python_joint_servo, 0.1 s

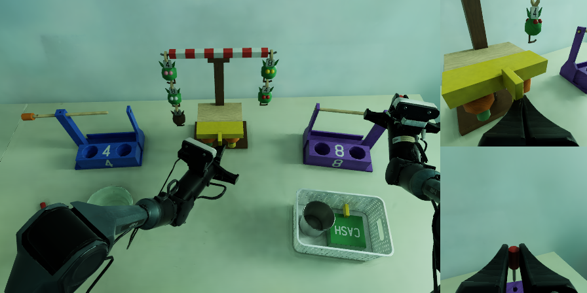R joints -15 112 -58 1 -47 -1, 516 -453 226, 96 -29 -1, -29 -96 0, 12. L joints -38 117 -55 -12 -44 6, 436 -4 135, 84 -48 -24, -50 -87 0, 0. Camera 16 -12 766, 56 1 -83, 0 -100 -2
right.servo_j([-0.263, 1.952, -1.008, 0.021, -0.816, -0.024])
right.gripper.move(0.012)
left.servo_j([-0.662, 2.050, -0.956, -0.208, -0.761, 0.110])
left.gripper.move(0.000)

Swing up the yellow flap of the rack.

right.servo_j([-0.280, 1.820, -0.937, 0.022, -0.638, -0.019])
right.gripper.move(0.000)
left.servo_j([-0.660, 1.929, -0.946, -0.267, -0.647, 0.162])
